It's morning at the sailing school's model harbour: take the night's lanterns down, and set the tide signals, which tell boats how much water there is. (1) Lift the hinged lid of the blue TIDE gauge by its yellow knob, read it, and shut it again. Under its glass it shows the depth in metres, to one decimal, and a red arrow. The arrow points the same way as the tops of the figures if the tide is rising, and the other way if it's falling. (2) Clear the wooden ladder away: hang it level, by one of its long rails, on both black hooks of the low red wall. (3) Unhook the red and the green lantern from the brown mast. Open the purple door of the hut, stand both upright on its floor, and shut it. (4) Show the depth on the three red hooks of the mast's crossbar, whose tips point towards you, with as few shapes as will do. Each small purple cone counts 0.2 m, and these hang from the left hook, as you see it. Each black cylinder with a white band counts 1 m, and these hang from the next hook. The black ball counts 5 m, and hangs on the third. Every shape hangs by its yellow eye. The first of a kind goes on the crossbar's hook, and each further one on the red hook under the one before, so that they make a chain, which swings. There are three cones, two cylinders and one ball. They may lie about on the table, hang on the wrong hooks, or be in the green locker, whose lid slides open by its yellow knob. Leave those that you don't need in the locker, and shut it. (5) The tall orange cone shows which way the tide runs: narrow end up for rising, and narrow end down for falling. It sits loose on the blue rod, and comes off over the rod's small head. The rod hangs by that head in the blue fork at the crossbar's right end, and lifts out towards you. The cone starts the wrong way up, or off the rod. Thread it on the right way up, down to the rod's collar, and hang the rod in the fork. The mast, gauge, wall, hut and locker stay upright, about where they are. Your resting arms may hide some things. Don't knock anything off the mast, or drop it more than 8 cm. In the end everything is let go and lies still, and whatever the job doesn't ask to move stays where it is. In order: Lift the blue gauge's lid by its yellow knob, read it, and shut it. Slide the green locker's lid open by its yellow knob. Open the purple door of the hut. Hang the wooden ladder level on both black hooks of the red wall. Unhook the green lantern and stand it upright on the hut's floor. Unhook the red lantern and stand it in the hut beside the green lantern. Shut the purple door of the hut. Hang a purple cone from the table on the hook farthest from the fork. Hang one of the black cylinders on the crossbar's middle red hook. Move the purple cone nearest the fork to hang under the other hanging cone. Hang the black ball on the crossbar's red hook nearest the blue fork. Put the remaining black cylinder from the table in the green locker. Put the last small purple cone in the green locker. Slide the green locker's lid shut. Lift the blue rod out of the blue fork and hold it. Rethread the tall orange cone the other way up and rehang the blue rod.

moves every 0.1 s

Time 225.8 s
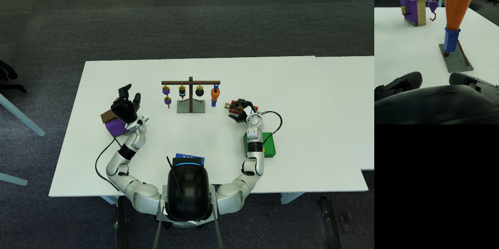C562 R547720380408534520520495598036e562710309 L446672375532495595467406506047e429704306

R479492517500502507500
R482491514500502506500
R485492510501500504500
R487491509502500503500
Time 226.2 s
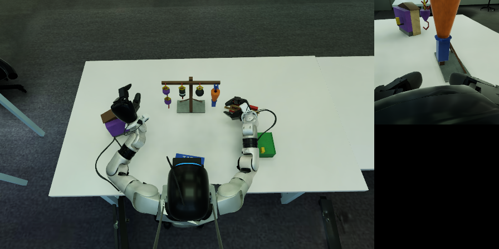C562 R543720384407528523523499597036e558709312 L446672375532495595467406506047e429704306

R487490508502500503500
R486490508502500502500
R486489508502500502500
R487489508503500502500
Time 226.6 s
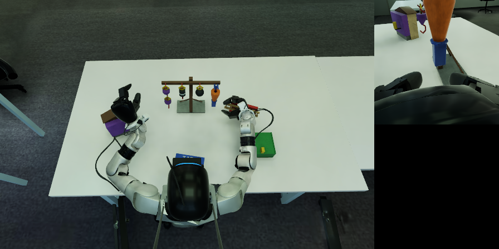C562 R541720386406525524526502597036e556709314 L446672375532495595467406506047e429704306

R487489507503499502500
R489489506503499502500
R490488505503499501500
R492489503503499500500
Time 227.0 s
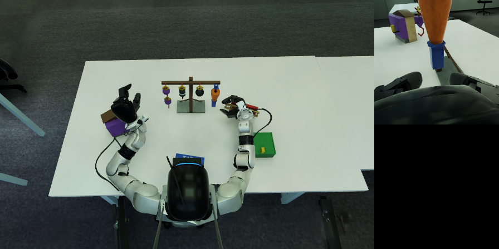C562 R539720387406523525527503596036e555709315 L446672375532495595467406506047e429704306

R492489503504498500500
R492488503504497500500
R492489503504497500500
R494493501
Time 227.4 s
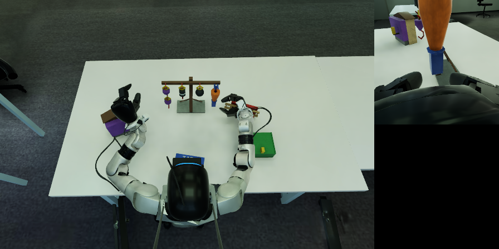C562 R538718387406522525526501597036e554708315 L446672375532495595467406506047e429704306

R495496500
R497497500
hold
hold
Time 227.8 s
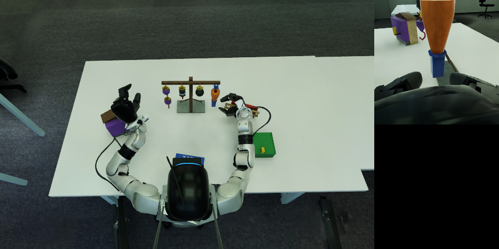C562 R537717387405522524524500597036e554708316 L446672375532495595467406506047e429704306

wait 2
R491502502500504499500
R484503504500506499500
R486503503500505500500
R491504503500504500500
